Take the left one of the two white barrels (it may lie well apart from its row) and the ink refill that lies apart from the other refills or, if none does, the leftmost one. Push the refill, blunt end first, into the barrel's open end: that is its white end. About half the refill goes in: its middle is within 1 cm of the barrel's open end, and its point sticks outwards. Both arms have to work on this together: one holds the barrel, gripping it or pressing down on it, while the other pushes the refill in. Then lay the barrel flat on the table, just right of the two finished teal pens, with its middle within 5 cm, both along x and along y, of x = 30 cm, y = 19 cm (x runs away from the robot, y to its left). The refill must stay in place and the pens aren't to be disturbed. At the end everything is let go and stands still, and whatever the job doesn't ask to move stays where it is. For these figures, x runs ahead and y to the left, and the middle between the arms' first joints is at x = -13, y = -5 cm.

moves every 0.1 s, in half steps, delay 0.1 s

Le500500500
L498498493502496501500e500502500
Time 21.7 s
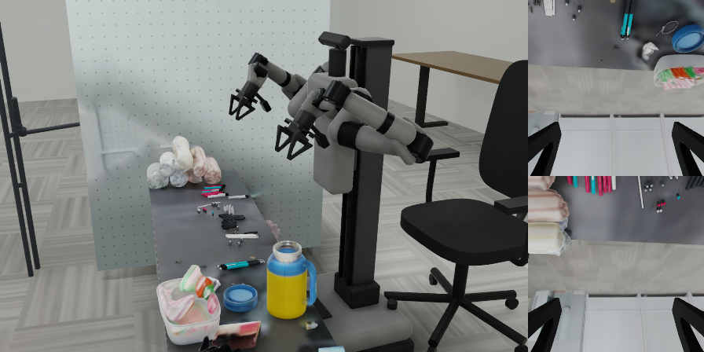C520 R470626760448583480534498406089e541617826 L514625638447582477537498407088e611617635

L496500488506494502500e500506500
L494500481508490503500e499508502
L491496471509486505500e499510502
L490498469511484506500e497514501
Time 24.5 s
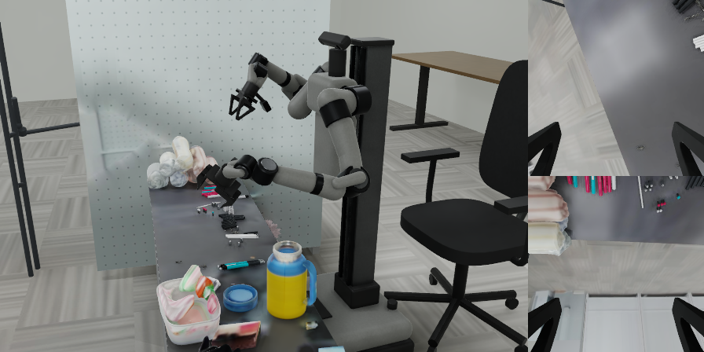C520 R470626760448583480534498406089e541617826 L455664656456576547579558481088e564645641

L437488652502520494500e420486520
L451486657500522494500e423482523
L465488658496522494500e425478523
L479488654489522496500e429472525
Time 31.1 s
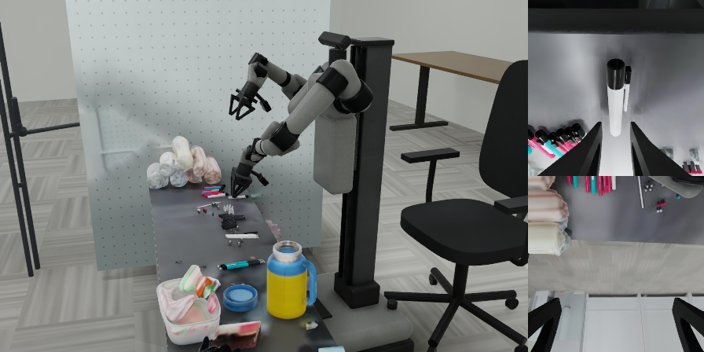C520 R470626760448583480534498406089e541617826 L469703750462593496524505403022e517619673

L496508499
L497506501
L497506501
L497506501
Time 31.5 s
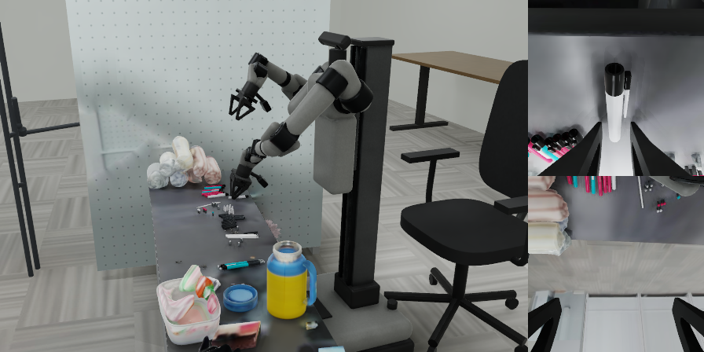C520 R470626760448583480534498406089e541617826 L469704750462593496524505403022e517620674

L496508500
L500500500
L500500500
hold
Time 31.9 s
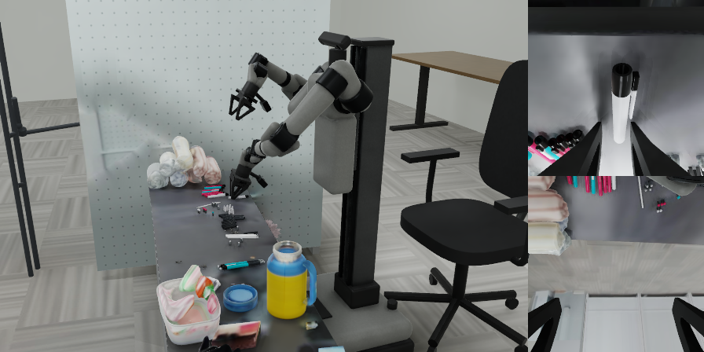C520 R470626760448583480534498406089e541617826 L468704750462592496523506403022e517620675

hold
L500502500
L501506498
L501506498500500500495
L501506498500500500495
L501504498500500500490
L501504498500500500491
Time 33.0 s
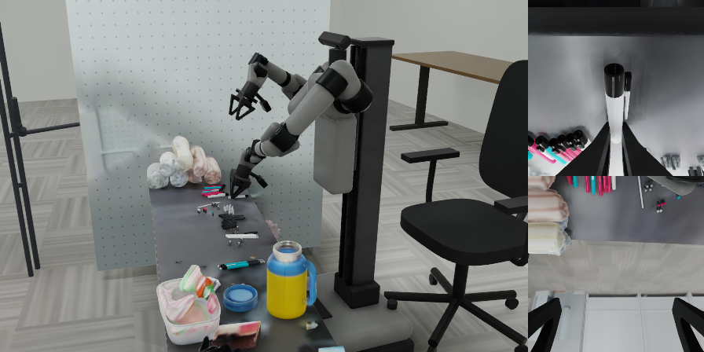C520 R470626760448583480534498406089e541617826 L468705750462592496523506403008e517620675

L500502500500500500495
L500504500500500500505
L501504498
L501504498
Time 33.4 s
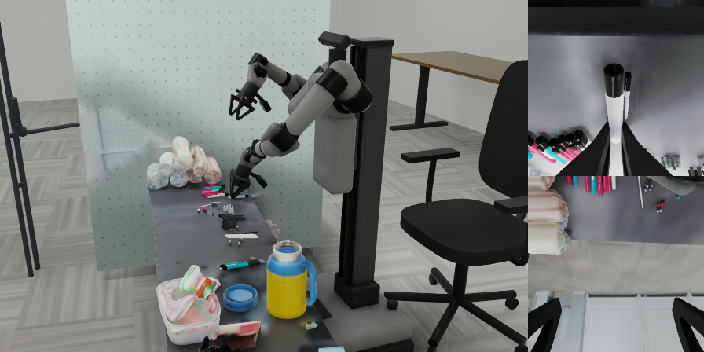C520 R470626760448583480534498406089e541617826 L468705751462592496523506403008e517620674

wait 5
L501488496
L502472494
L506452479
L506440462
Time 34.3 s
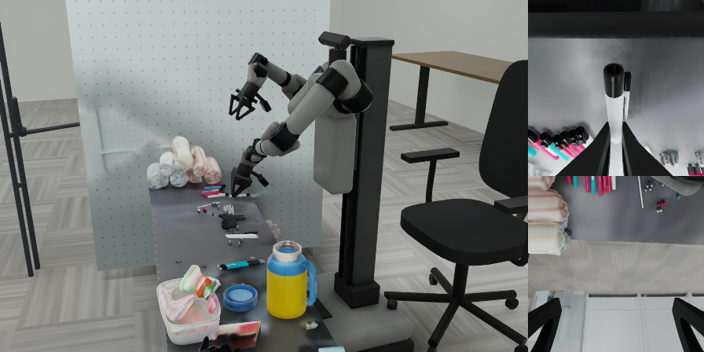C520 R470626760448583480534498406089e541617826 L471701750462593498521506402008e517617671

L503446441497506501500
L505460429497516503500
L504480450497512501500
L504484450499518504500
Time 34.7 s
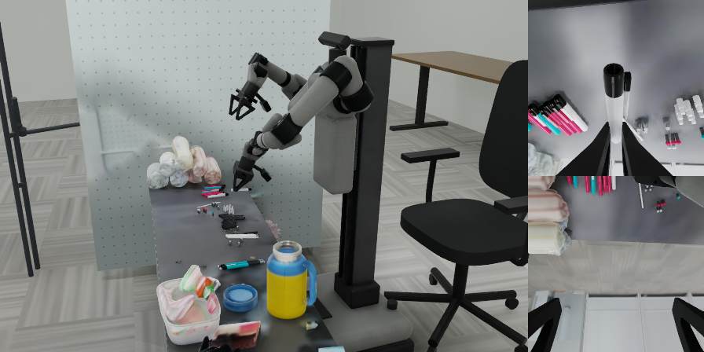C520 R470626760448583480534498406089e541617826 L471693738460592498515504401008e519608660

L511482447500532504500
L504484450498520506500
L498490442495518507500
L510486444497532508500
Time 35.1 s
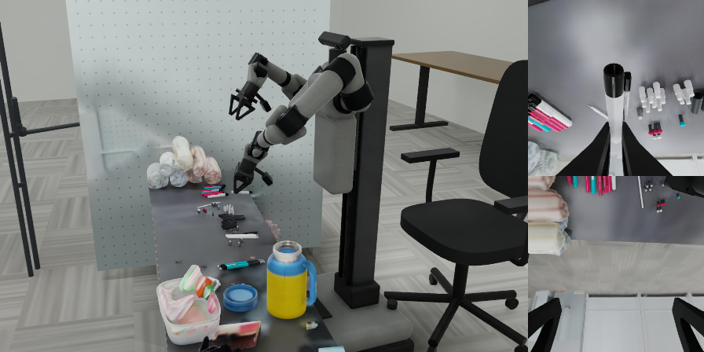C520 R470626760448583480534498406089e541617826 L474691729459591508492506400008e523600652

L508490454497524503500
L499490446498520506500
L506488444499532508500
L505492451496522505500
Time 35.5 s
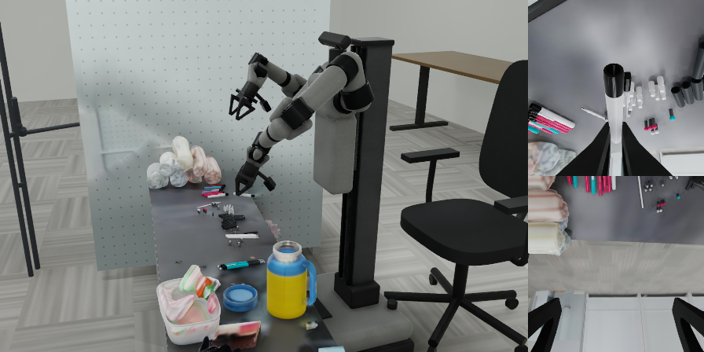C520 R470626760448583480534498406089e541617826 L477690718458590515474504404008e527592647

L504492448496520505500
L507488447499532508500
L505492453498522506500
L503494446496520505500
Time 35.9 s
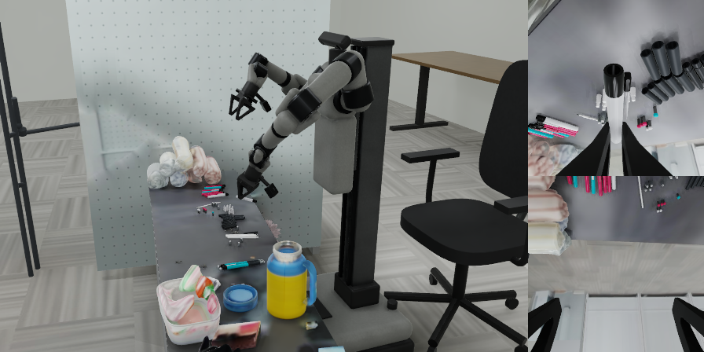C520 R470626760448583480534498406089e541617826 L479690708459589520460502408008e531586643

L508490445500532506500
L505492453498522506500
L504494444496520505500
L506488449497530508500
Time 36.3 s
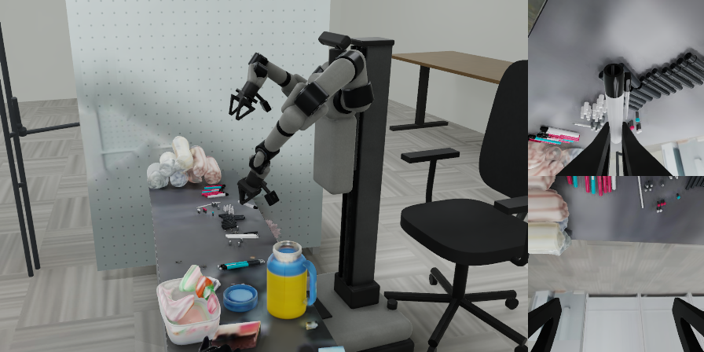C520 R470626760448583480534498406089e541617826 L482689700462588530440501420008e536581640

L501490451498520506500
L495490456497518508500
L500486470499526508500
L500488470500524506500
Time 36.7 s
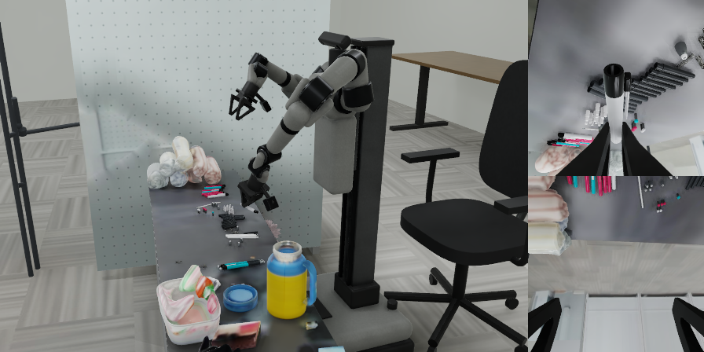C520 R470626760448583480534498406089e541617826 L484689692464587534429498430008e538578639

L493490478500510504500
L494490487500512504500
L498490489500518506500
L495490483500518506500
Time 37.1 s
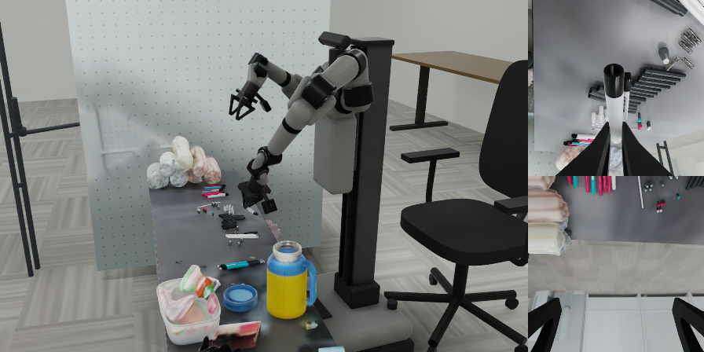C520 R470626760448583480534498406089e541617826 L484688688466587537422496438008e540577639

L494490487500514504500
L493490489500512504500
L496490492500512504500
L497490490500512504500
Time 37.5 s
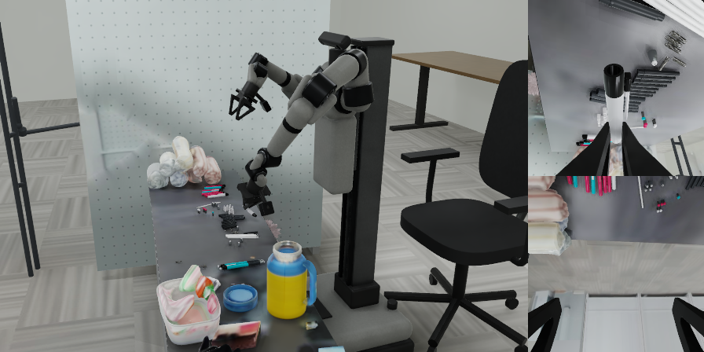C520 R470626760448583480534498406089e541617826 L485687685469586541415495447008e540576639

L496490488498512506500
L495492492499508504500
L494492500e492488510
L493494502e492490510
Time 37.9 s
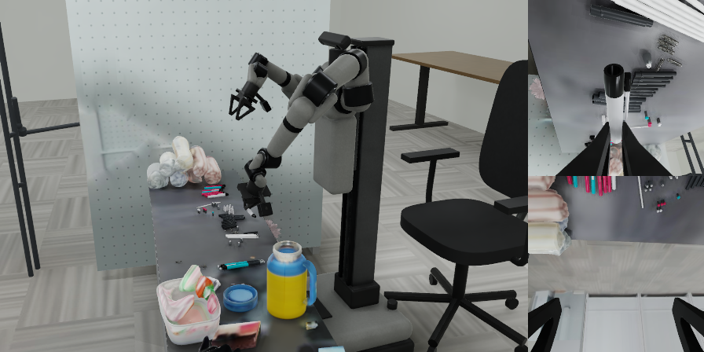C520 R470626760448583480534498406089e541617826 L486687683471586541413494451008e540575639

L492492505
L491492507
L489490507
L492492505
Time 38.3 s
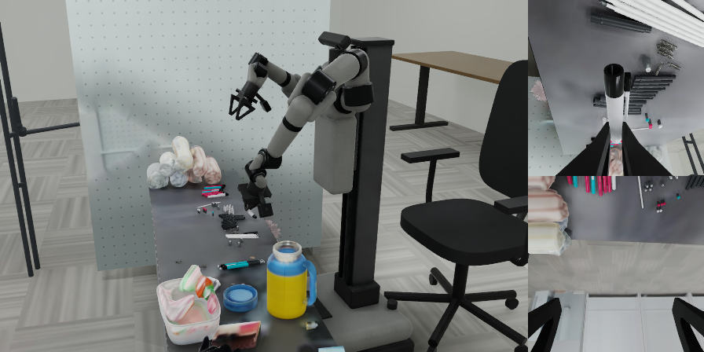C520 R470626760448583480534498406089e541617826 L485687683471586541413494451008e540574640

L494496504
hold
hold
hold
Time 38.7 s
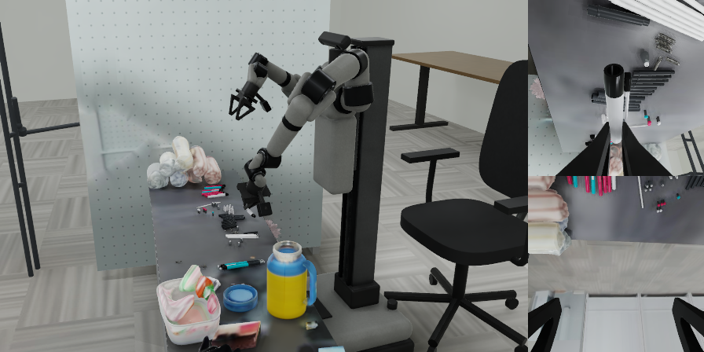C520 R470626760448583479534497406089e540617826 L485687683470586542413494451008e539574640

hold
Re500500500
R496500500498500499500e498500499
R491498501496502499500e496502500
R484496503492504497500e492504499
R477492504492504499500e490506498
R472492507489506500500e490506498
R468490505485506499500e488508498
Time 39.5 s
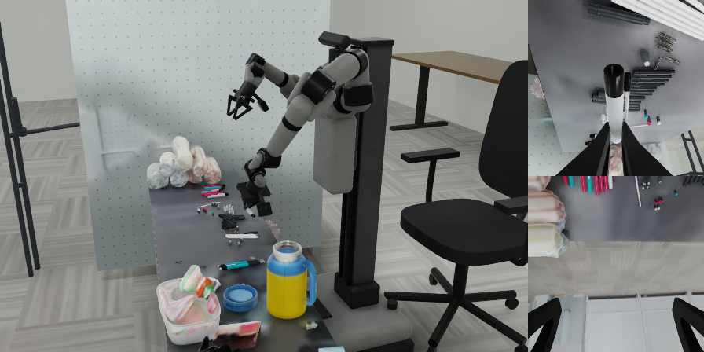C520 R466626760450583475532491406089e538618826 L485687683470586542413494451008e539574640

R466492506484508496500e484508496
R461490507484508496500e482508497
R460490504482506496500e480508497
R456490503480506497500e478508496
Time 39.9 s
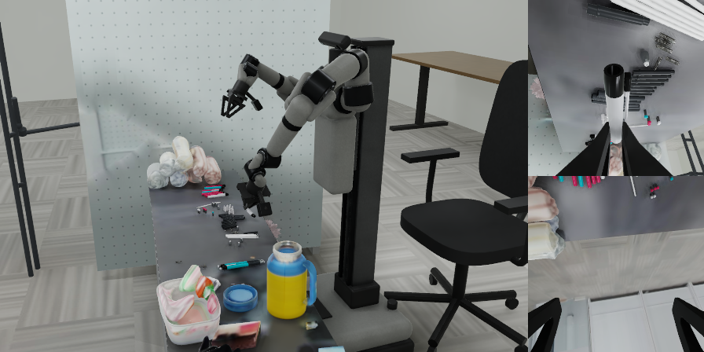C520 R460625761452582469527481406089e535620826 L485687683470586542413494451008e539574640

R452492502480508497500e477510494
R451494501479508494500e473510492
R449492498479506494500e469508491
R448492496479506494500e467508490
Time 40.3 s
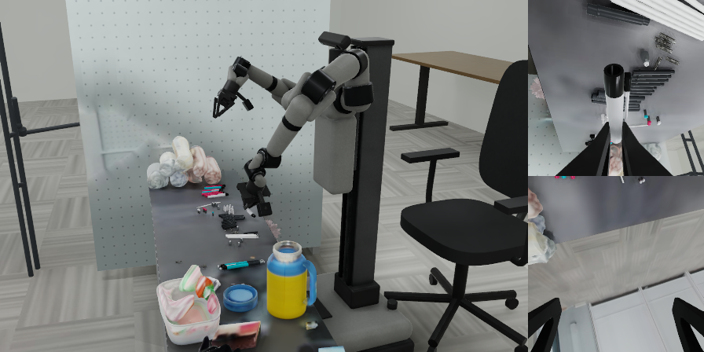C520 R451626761455580460522466408089e530621824 L485687683470586542413494451008e539574640

R448496489477506494500e466506489
R450498486477504492500e464506487
R449502481480502490500e461504485
R450502475479502492500e461502485
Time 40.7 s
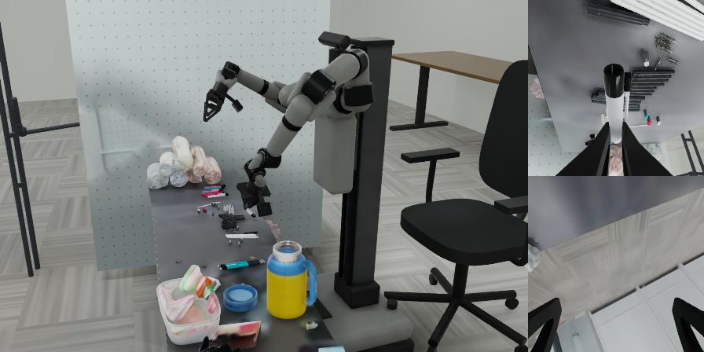C520 R440628757461576448516450415089e522623821 L485687683470586542413494451008e539574640

R452502467479500492500e459500483
R457508461483498489500e458498480
R460510453485498490500e456494480
R464508448485496490500e457492478
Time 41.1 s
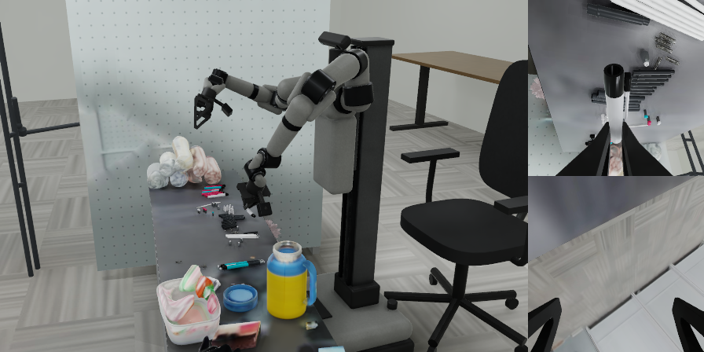C520 R433632748469573439512439422089e513622818 L485687683470586542413494451008e539574640

R470512442486494491500e456490475
R475514435491494490500e457488473
R483516430493492491500e457484473
R488518427495490492500e457480471
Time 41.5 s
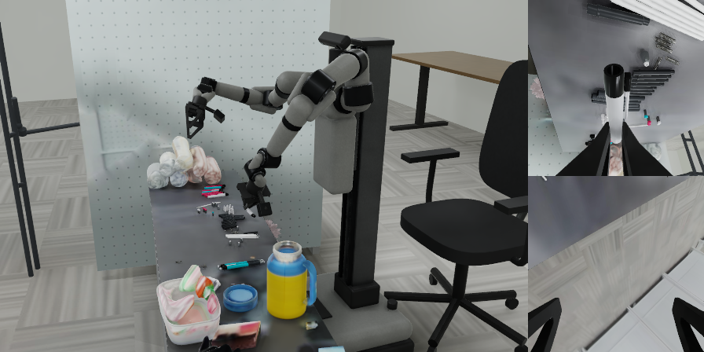C520 R430638736479572433510434426089e506620813 L485687683470586542413494451008e539574640

R495522428497488490500e458476469
R504524427501488492500e460474470
R510524427504486495500e462470469
R518528430506484496500e464468470
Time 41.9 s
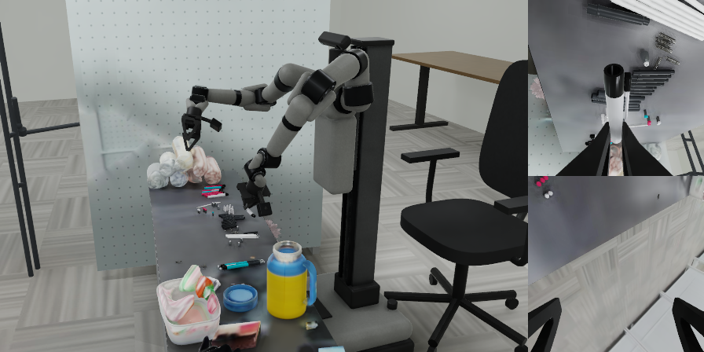C520 R432646722491574433512434426089e498615807 L485687683470586542413494451008e539574640

R524532436508486496500e467466469
R527534444511484498500e471464470
R530536454515484499500e473462469
R532538461516484502500e475462469
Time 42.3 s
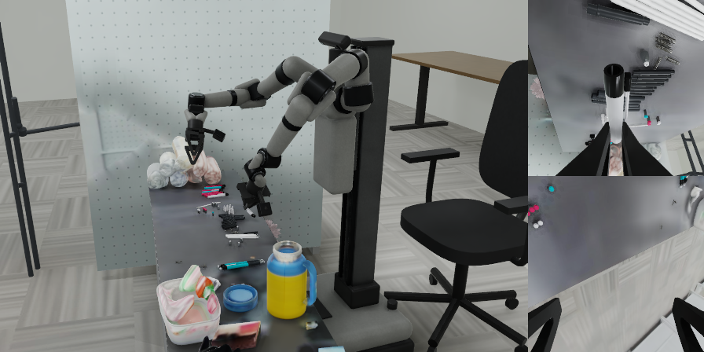C520 R439656711502580440518440422089e493609801 L485687683470586542413494451008e539574640

R535540470516482504500e479460471
R534544483518482503500e483460472
R529544496519484505500e484458473
R526540503521484508500e488458474
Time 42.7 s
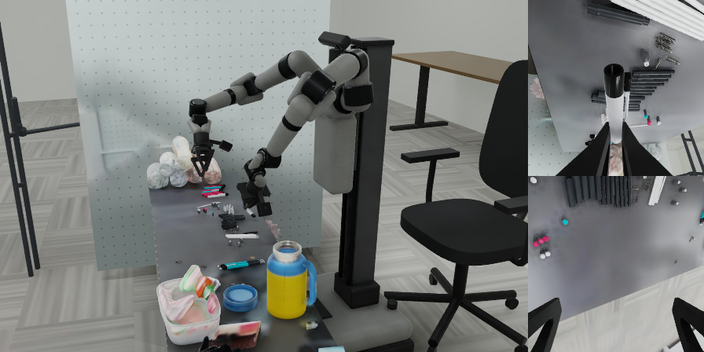C520 R448667707509587452529451418089e489601796 L485687683470586542413494451008e539574640

R522540515523484508500e490458475
R517538523523486508500e492460476
R512536530522486510500e495462479
R508532537522486510500e497462480
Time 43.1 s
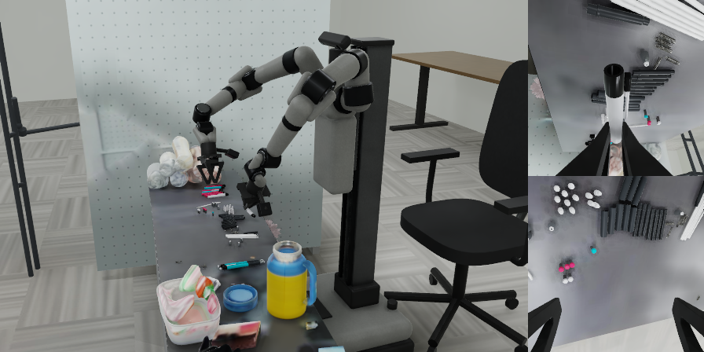C520 R455678714510595471541469414089e488593791 L485687683470586542413494451008e539574640

R504528542520486510500e499464480
R498524546520488510500e500466483
R495520549520490510500e501468485
R493516548517490511500e503470486
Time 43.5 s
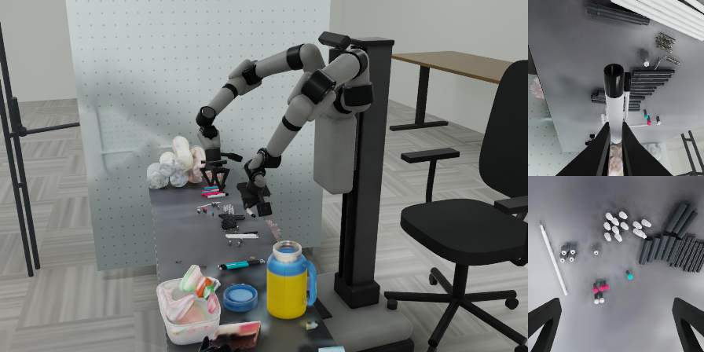C520 R456684724507598484549483414089e488587788 L485687683470586542413494451008e539574640

R490512545515490510500e502472488
R487508542516490508500e502476488
R486504538514492507500e502480490
R491502531511494506500e503482492
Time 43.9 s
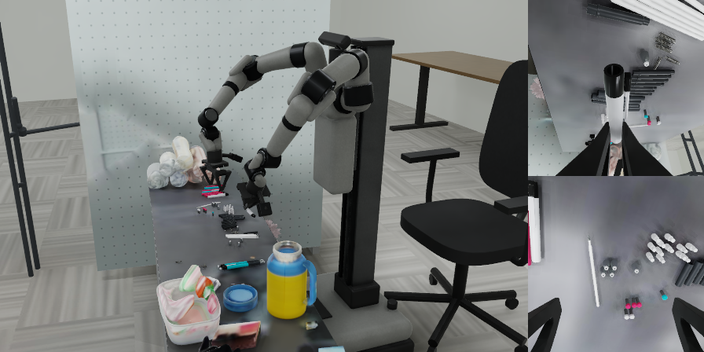C520 R455686733503600496555495416089e488583786 L485687683470586542413494451008e539574640

R492502527509496505500e504486495
R490500520505496504500e503490497
R492498510e501492498
R494498504e501496498
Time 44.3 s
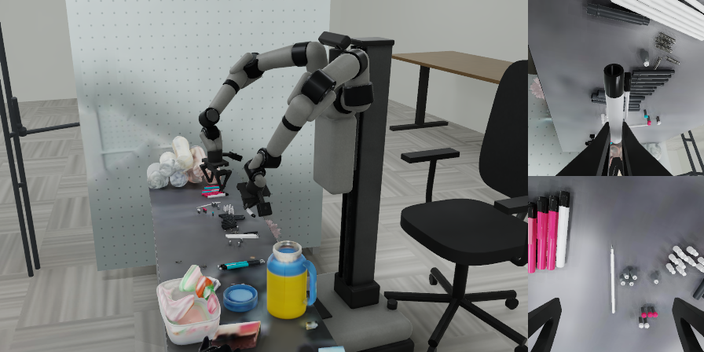C520 R454687737501600500557499418089e488581786 L485687683470586542413494451008e539574640

hold
hold
hold
hold
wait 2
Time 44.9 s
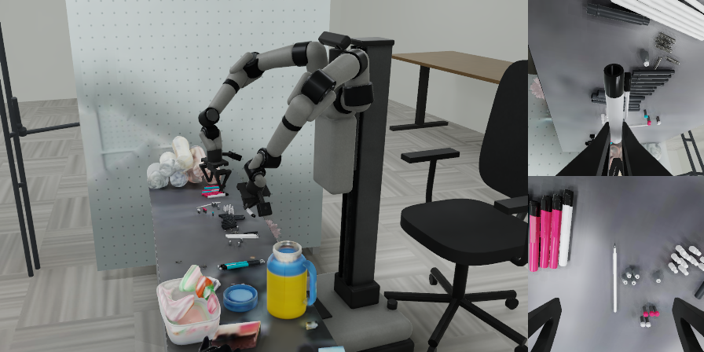C520 R454686737501600500557499418089e488580785 L485687683470586542413494451008e539574640

hold
hold
R500514500502500501460
R499526502502500501460
R503536503500500500460
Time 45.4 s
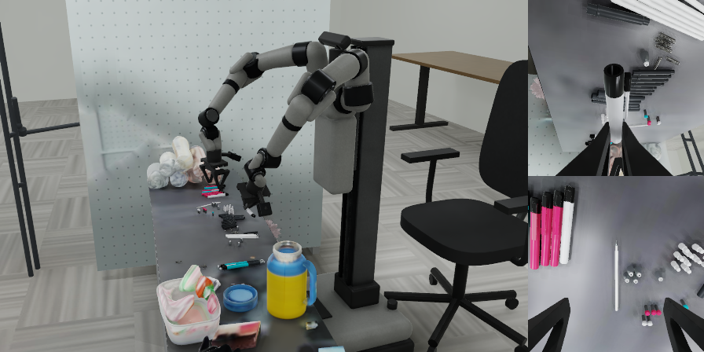C520 R452688737499600500557501418055e488581785 L485687683470586542413494451008e539574640

R508540503501500498460
R508536503501500498475
R506522500501500498491
R506518500
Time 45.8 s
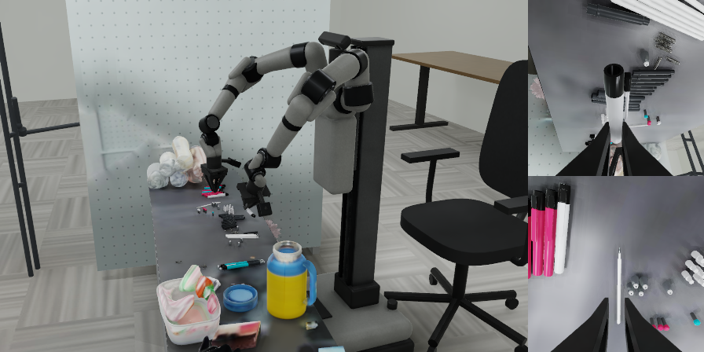C520 R453694738499600501557501418013e487585784 L485687683470586542413494451008e539574640

R504516501
R504518500
R504518500
R504514500
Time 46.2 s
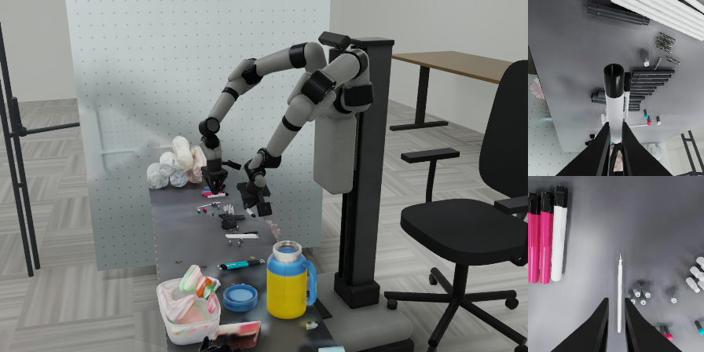C520 R453696738500600501557501418013e487586783 L485687683470586542413494451008e539574640

R504514500
R503514499
R504514500
R505508498
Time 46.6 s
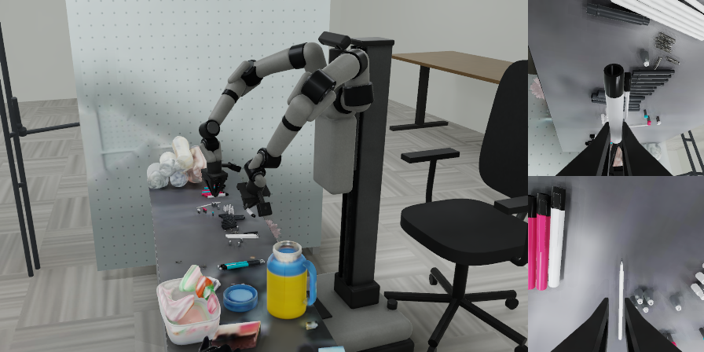C520 R453698739500600501557501418013e486588783 L485687683470586542413494451008e539574640

R503504497
R503502497
R503502499
R503504499
R503502499
hold
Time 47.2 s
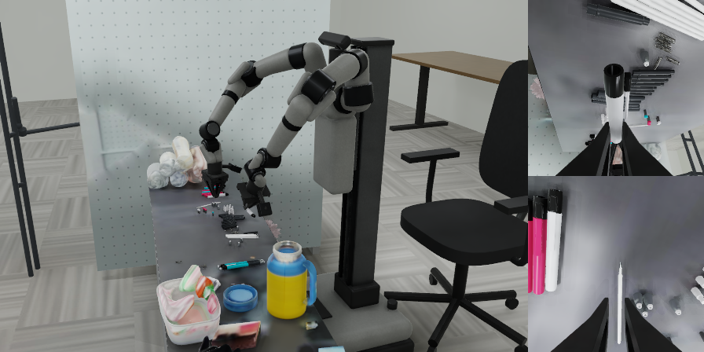C520 R453699738500600501557501418013e486588783 L485687683470586542413494451008e539574640

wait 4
R501502498
R500506500
R502510501
R502514501
R500510500
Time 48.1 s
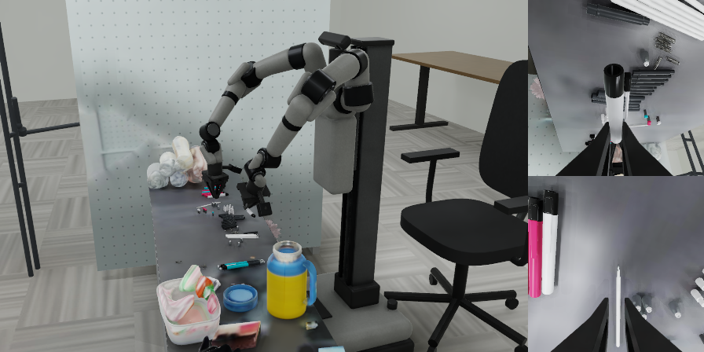C520 R453700738500600501557501418013e486589782 L485687683470586542413494451008e539574640

R499510497
R498512499
R498508499
R500510500
